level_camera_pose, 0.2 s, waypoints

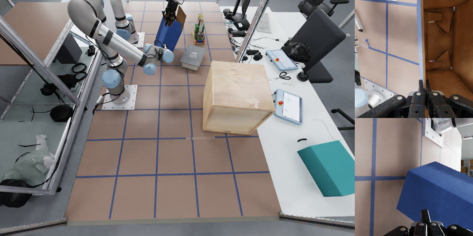R -86 817 1076, -13 53 84, -8 -85 52, 0. L -80 694 1261, -39 89 -23, 89 43 14, 4. Camera 993, 2 87 49, 100 -2 0
R478704519487553584492415552000 L480674565461589477589543514004

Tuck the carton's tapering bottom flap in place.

R479704519 L479675562474596487597525497000
